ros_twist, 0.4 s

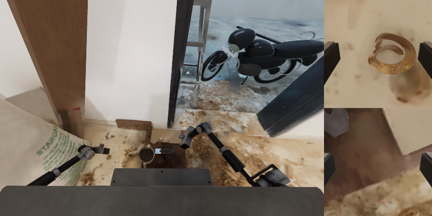R 506 -163 140, 12 23 -97, 91 -42 1, 60. L 458 495 39, 25 -1 -97, -6 -100 -1, 54. Base. Camera 145 1 1020, 63 0 -77, 0 -100 0

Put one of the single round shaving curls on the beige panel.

right_twist: {linear: {x: 0.000, y: 0.000, z: 0.000}, angular: {x: 0.00, y: 0.00, z: 0.00}}
right_gripper: {position: 0.060}
left_twist: {linear: {x: -0.005, y: -0.021, z: -0.021}, angular: {x: 0.00, y: -0.01, z: -0.01}}
left_gripper: {position: 0.054}
cmd_vel: {linear: {x: 0.000, y: 0.000}, angular: {z: 0.000}}
